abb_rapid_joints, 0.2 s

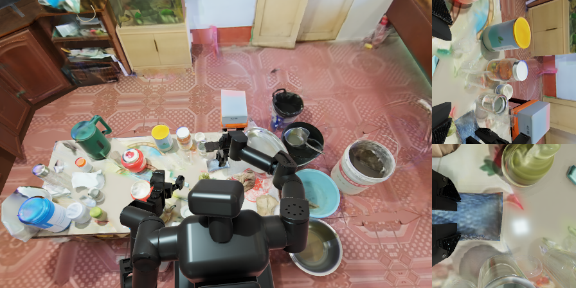R joints -59 -20 73 -72 8 36 68, 498 -42 35, -4 25 -97, 99 16 0, 18. L joints 22 17 18 -162 47 79 17, 368 211 223, 80 -16 -58, -19 -98 1, 82. Camera -123 16 1335, 50 -3 -87, -10 -100 -2
T_ROB_R: MoveAbsJ [-58.6,-19.7,73.4,-72.1,7.9,35.9,67.9], vmax, fine, tool0;
T_ROB_R: g_MoveTo 17.7;
T_ROB_L: MoveAbsJ [21.5,16.8,17.6,-161.8,47.2,79.0,17.1], vmax, fine, tool0;
T_ROB_L: g_MoveTo 82.4;

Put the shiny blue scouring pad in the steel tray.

T_ROB_R: MoveAbsJ [-58.9,-21.0,73.1,-74.3,8.1,36.7,68.0], vmax, fine, tool0;
T_ROB_R: g_MoveTo 28.3;
